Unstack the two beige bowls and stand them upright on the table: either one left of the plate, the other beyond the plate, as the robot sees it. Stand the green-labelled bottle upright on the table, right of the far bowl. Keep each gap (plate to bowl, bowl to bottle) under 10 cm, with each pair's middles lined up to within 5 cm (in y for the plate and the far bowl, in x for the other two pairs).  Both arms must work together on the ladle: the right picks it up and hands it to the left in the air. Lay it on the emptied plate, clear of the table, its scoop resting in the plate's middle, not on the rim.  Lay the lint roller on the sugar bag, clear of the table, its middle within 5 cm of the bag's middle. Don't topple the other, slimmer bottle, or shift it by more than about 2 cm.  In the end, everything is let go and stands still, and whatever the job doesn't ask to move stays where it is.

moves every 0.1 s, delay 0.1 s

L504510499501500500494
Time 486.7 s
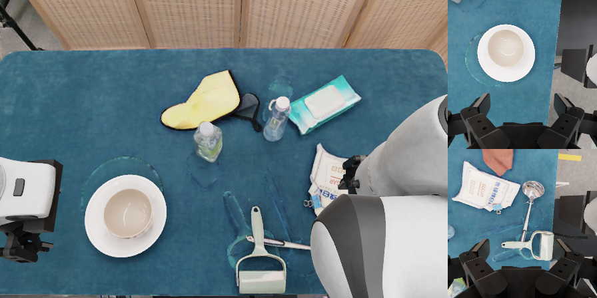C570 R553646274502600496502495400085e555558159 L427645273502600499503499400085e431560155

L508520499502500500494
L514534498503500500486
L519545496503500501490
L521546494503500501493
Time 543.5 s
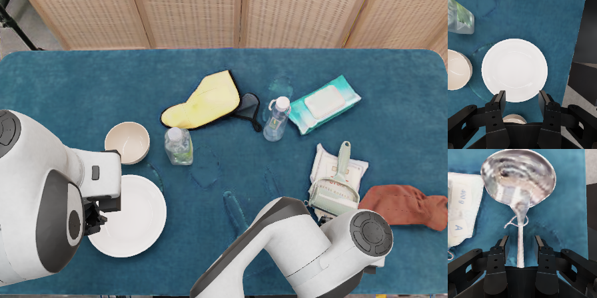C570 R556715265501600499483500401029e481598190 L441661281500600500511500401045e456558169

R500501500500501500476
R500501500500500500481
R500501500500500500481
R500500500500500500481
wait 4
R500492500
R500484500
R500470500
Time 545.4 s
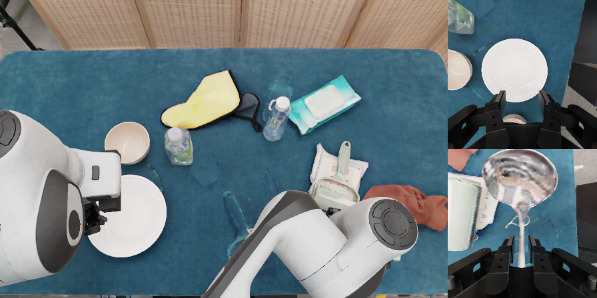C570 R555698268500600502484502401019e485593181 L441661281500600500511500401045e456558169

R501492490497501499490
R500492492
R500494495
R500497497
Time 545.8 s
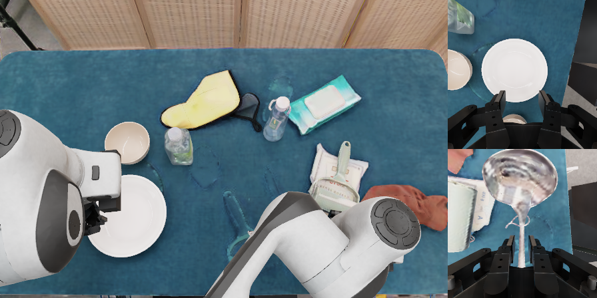C570 R556697266500600499483499401019e484594179 L441661281500600500511500401045e456558169

hold
hold
hold
hold
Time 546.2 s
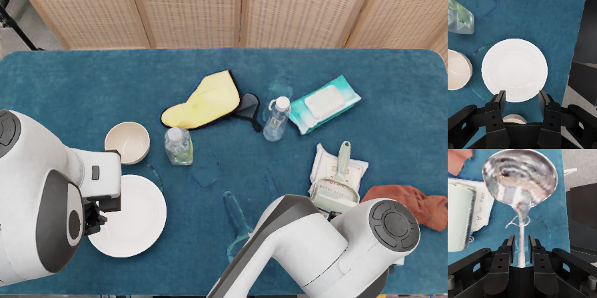C570 R556696265501600499483499401019e484596176 L441661281500600500511500401045e456558169

hold
R487497505500498500490
R475493508500497500490
R462490513500495500490
R453487515500494500490
R451486516501494500490
R465489512501495499490
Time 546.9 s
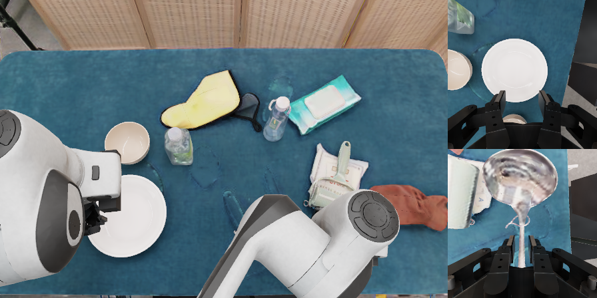C570 R546694268500600499487499401019e485596172 L441661281500600500511500401045e456558170

R466490512501495499490 L506504500500499497500
R465491513500495499490 L512508500501499493500
R459490515500495499490 L517511500501499490500
R466492513500496499490 L516512499501500491500
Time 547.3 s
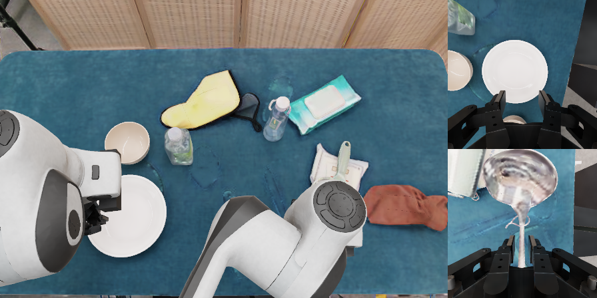C570 R535691271500600499493499400019e487597166 L442661282502600500512500401045e456558170

R463492513500496499490 L520516498501501488500
R461493513500495499490 L524518498501502486500
R456494514500494499490 L527520498502502484500
R465496512500495499490 L522517497501502486500
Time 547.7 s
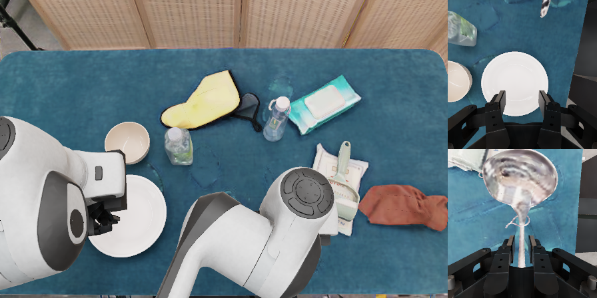C570 R524688274500600499497499400019e487597164 L447665282510599501513500401045e454557171

R463498512500495499490e500499501 L521517497501502486500
R461500513500495498490 L523517498502502485500
R455500514499495499490 L526518498502502483500
R462501511499496499490 L521516498502502486500
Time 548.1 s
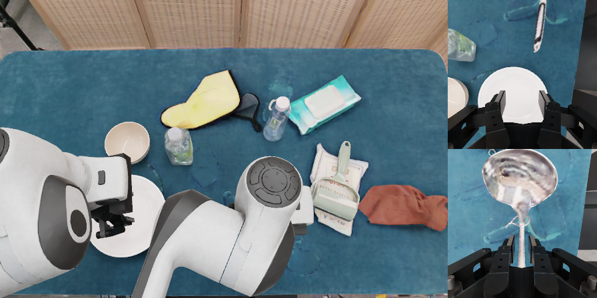C570 R513686278500600500502500400019e488597163 L453669282522597502512500401045e451556174

R463502511499496499490 L520516497501502487500
R467502511499496500490 L519515498502501487500
R469503510499496500490 L520514499502501487500
R477504508499497500490e499494511 L514511498501501491500e484495512
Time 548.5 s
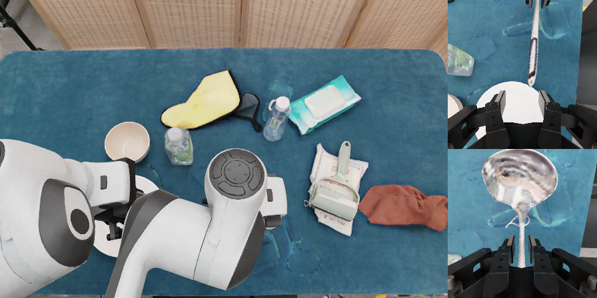C570 R503685280501600501506501400019e487598163 L458673282533594504512499401045e447554177

R486505506e499493511 L509508498501502494500e483495509
R492505505e499493511 L505505498501502496500e483496506
R495505504e499492511 L504504498501501496500e483497505
R495505504e500492510 L503504497501501497500e483497504
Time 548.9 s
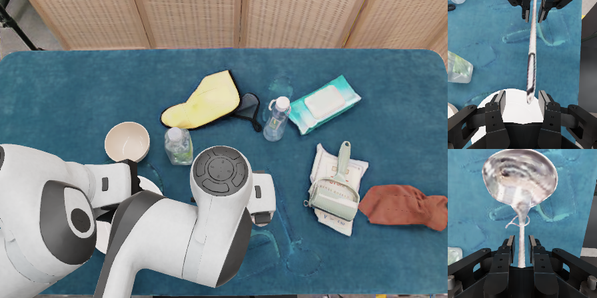C570 R500685281502600501508501400019e487598164 L461674282538593504512499401045e444553180

R494505504e500492510 L502504497e483497504
R494504504e500493509 L501504497e484497504
R495503503e501494507 L500503498e485498504
R497501503e501495504 Le487498503
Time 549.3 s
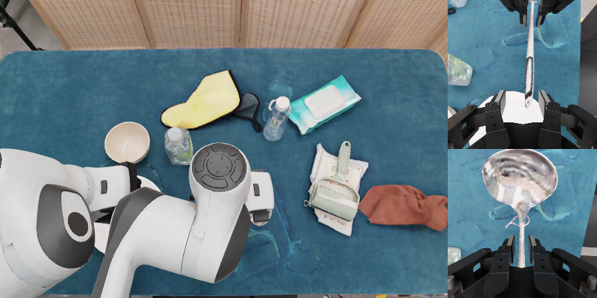C570 R499686282501600499508499400019e487597165 L461675281540592505512500401045e440552180

Re501497502 Le488499503
Re504491502 Le492499501
R495500501 L504501501500499499500
R495500500e503494501 L504501500e494499503
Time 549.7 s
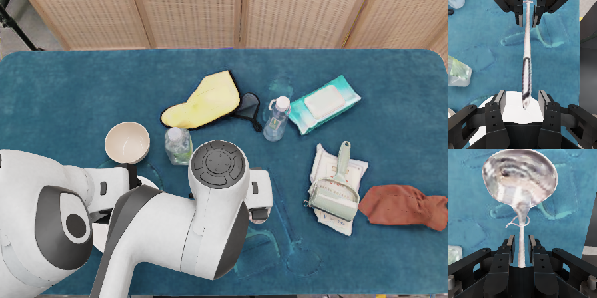C570 R498686283501600500508499400019e487596166 L461675281540591504510500401045e436552181

R495500500e501497500 L503501500e492499503
R498500499e500499500 Le490499503
Re500501499 Le490499502
Re499502499 Le490499502
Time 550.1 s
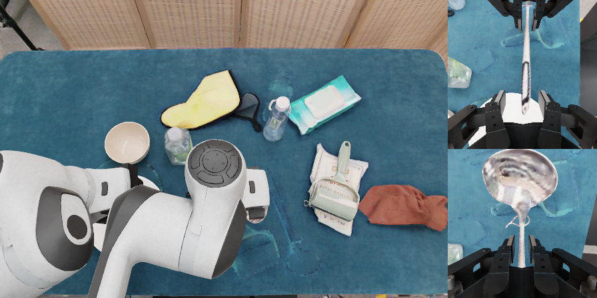C570 R497686283501600499509499400019e488594167 L462676281541591505510500401045e434552182

Re499502499 Le490500502
Re499502499 Le489500502
Re499502499 Le489500502
Re499502499 Le489500502
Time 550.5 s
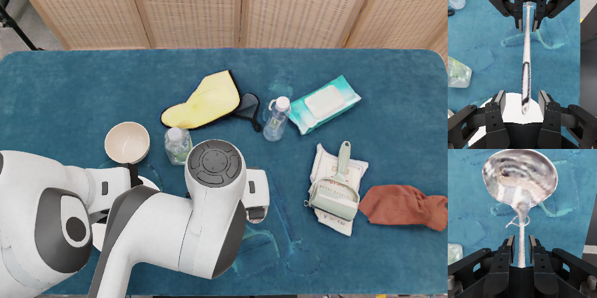C570 R497686283501600499508499400019e488594167 L462676282541591505511500401045e431551182

Re503495500 Le493500502
Re507488502 Le496500501
R495500500500499500490 L503501500500500498500
R494500499e505489504 L503501500e495500504
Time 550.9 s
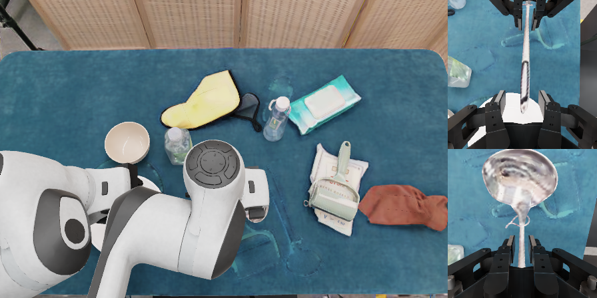C570 R497686283502600500509500400019e488593167 L462676281541591505511500401045e429551183

R494500500 L503502500
R496499501e502495504 L502502501e494500504
R497499502e501496504 L501501501e493500504
R498499502e500497504 L501501501e491500503
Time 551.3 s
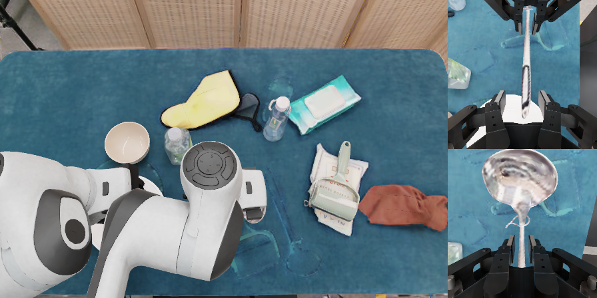C570 R496686283501600500509500400019e489592167 L463676281542591504511500401045e427551183

R498499502e500498503 Le490500503
R499500502e500498503 Le490500502
Re500499503 Le490501502
Re503492505 Le493500501
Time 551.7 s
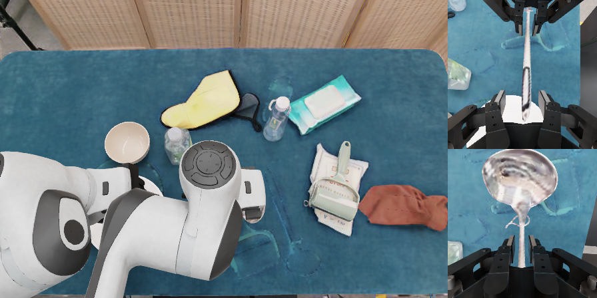C570 R495686283501600500509500400019e490591167 L463676282543590505511500401045e425551184

hold
hold
hold
hold
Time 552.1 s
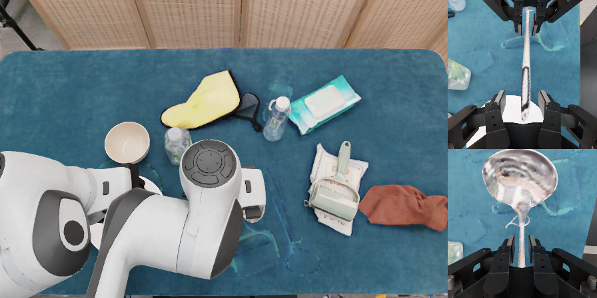C570 R495686283501600500509500400019e490590168 L463676282542590504511500401045e424551185

hold
hold
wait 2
Re507489503
Re515477507
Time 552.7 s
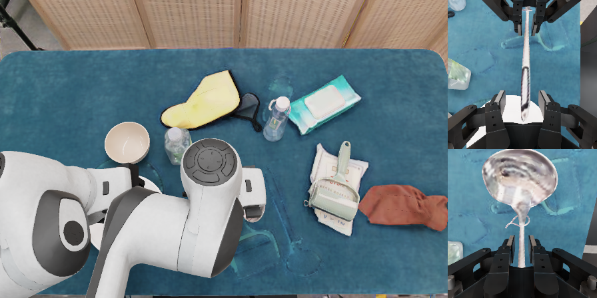C570 R496686283501600500509499400019e491588169 L463676282542590504511500401045e424551185

Re523466512
R497499496e529458515
R496500495498500503490e534455518
R497501494498500503490e536455520
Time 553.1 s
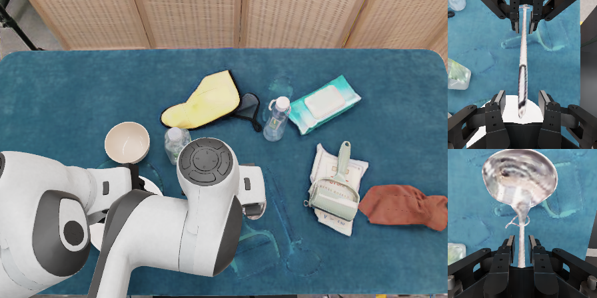C570 R496685285503600501510500400019e495582172 L463676282542590504511500401045e424551185

R500501495e537458521
R501501496e537462521
R502499498e537466521
R502498500e537470522
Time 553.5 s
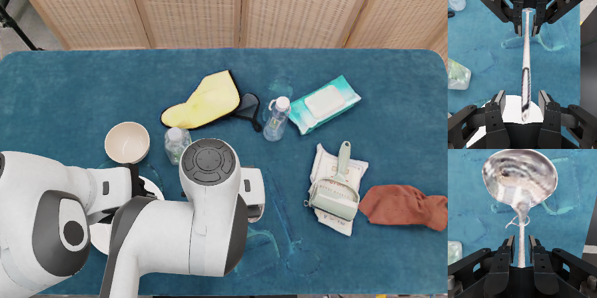C570 R495686283501600499510499400019e505570178 L463676282542590504511500401045e424551185

R501498502e536473522
R500499502e536476523
R499499502e537478524
R499499502e538480525
